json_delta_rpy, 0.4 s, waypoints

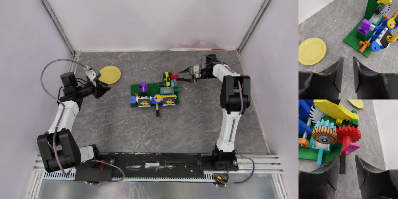R 462 -146 103, 6 97 -22, 87 6 49, 37. L 342 249 188, 63 -72 -30, -75 -66 -1, 20. Camera -160 0 962, 48 4 -88, 2 -100 -3

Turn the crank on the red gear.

{"right": {"position": {"x": 3.6, "y": -5.6, "z": -23.2}, "rotation": {"roll": -0.1, "pitch": 0.3, "yaw": -0.3}, "grip": 0.41}, "left": {"position": {"x": -0.2, "y": 0.3, "z": -1.0}, "rotation": {"roll": -0.1, "pitch": 0.2, "yaw": 0.0}, "grip": 0.24}}
